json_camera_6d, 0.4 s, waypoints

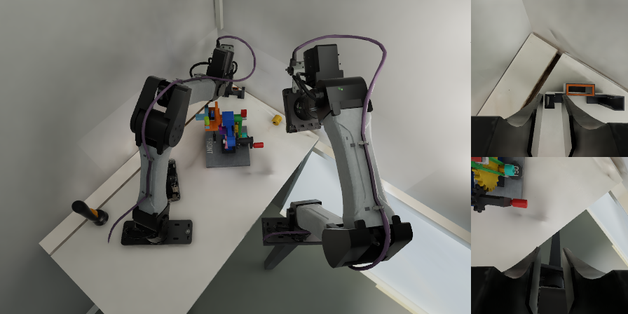R 147 -77 715, -16 -4 99, 98 -14 15, 25. L -43 -257 1021, 9 -40 91, 99 11 -5, 22. Camera 837, 1 -47 -88
{"right": {"position": [0.147, -0.077, 0.715], "rotation": [-0.134, -0.989, -0.058, 0.978, -0.142, 0.150], "gripper": 0.025}, "left": {"position": [-0.043, -0.257, 1.021], "rotation": [0.085, -0.909, -0.408, 0.992, 0.114, -0.048], "gripper": 0.022}}

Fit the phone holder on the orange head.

{"right": {"position": [0.147, -0.077, 0.715], "rotation": [-0.135, -0.989, -0.058, 0.978, -0.143, 0.150], "gripper": 0.025}, "left": {"position": [-0.046, -0.258, 1.024], "rotation": [0.078, -0.910, -0.407, 0.993, 0.107, -0.049], "gripper": 0.021}}
